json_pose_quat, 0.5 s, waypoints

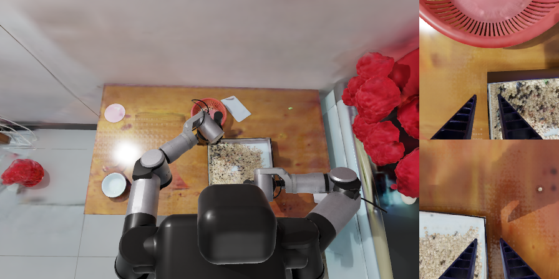R 213 -260 40, 8 -35 -93, -100 -5 -7, 33. L 432 18 42, 8 0 -100, -3 -100 0, 34. Camera 77 31 1231, 31 -2 -95, -3 -100 1
{"right": {"position": [0.213, -0.260, 0.040], "rotation": [0.098, 0.706, -0.684, 0.154], "gripper": 0.033}, "left": {"position": [0.432, 0.018, 0.042], "rotation": [0.001, 0.999, -0.016, 0.040], "gripper": 0.034}}

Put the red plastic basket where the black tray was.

{"right": {"position": [0.245, -0.273, 0.104], "rotation": [0.092, 0.711, -0.678, 0.159], "gripper": 0.068}, "left": {"position": [0.455, 0.033, 0.109], "rotation": [0.027, 0.995, 0.044, 0.084]}}
